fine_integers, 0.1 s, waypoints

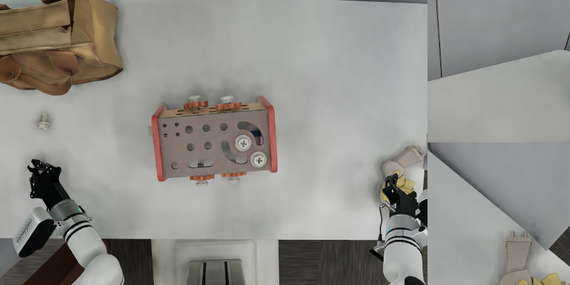R 287 -413 94, 31 -43 -85, -69 -71 11, 50. L 329 418 54, 55 65 -52, 79 -61 8, 12. Camera 489 4 858, -13 0 -99, 0 -100 0
28702,-41328,9360,25726,-9977,6607,5022,32938,41842,5365,-21844,-11336,-12754,1188

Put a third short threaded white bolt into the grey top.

28676,-41322,9378,25791,-10110,6487,5074,32313,39535,5242,-23085,-14360,-10554,0
